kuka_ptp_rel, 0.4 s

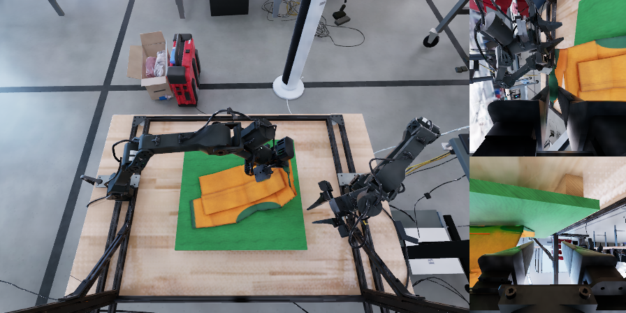R joints 45 35 23 -27 25 18, -112 -246 152, -20 80 -57, -97 -26 -2, 40. L joints 4 124 126 -40 7 92, 22 -138 272, -7 -78 -62, -1 62 -79, 12. Camera -259 9 931, 42 1 -91, 0 -100 -1

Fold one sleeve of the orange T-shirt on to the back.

R: GRIP(39.9)
L: PTP_REL {A1 -0.10, A2 2.19, A3 -0.44, A4 0.73, A5 -0.50, A6 -0.37}
L: GRIP(0.0)
